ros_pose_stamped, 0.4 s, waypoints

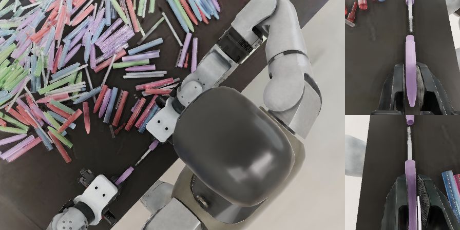R 142 39 16, -3 71 -70, 100 5 0, 10. L 138 157 11, 3 -77 -64, -100 -5 1, 10. Camera 38 99 1057, 12 -11 -99, -70 -71 0
right_pose: {position: {x: 0.1422, y: 0.0386, z: 0.0159}, orientation: {x: -0.636, y: -0.668, z: -0.267, w: 0.279}}
right_gripper: {position: 0.0103}
left_pose: {position: {x: 0.1376, y: 0.1569, z: 0.0114}, orientation: {x: 0.658, y: -0.624, z: 0.302, w: 0.295}}
left_gripper: {position: 0.0104}

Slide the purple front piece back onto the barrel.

right_pose: {position: {x: 0.1423, y: 0.0384, z: 0.0158}, orientation: {x: -0.637, y: -0.668, z: -0.266, w: 0.278}}
right_gripper: {position: 0.0033}
left_pose: {position: {x: 0.1368, y: 0.1495, z: 0.0118}, orientation: {x: 0.658, y: -0.622, z: 0.305, w: 0.296}}
left_gripper: {position: 0.0031}
